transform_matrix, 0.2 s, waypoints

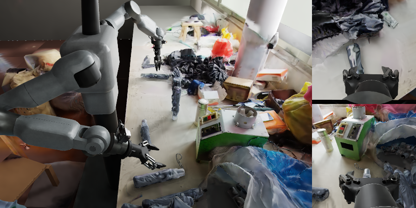R 285 -338 170, 77 21 -60, 25 -97 -2, 89. L 333 626 100, 2 -36 -93, -31 -89 33, 83. Camera 227 -899 864, 5 81 -59, 100 -5 1
right matrix: 0.582 0.248 0.774 0.285 0.134 -0.969 0.209 -0.338 0.802 -0.018 -0.597 0.170; gripper: 0.089
left matrix: 0.952 -0.305 0.024 0.333 -0.277 -0.893 -0.355 0.626 0.130 0.332 -0.934 0.100; gripper: 0.083

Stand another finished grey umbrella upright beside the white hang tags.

left matrix: 0.964 -0.264 -0.024 0.333 -0.260 -0.924 -0.280 0.632 0.052 0.276 -0.960 0.101; gripper: 0.084
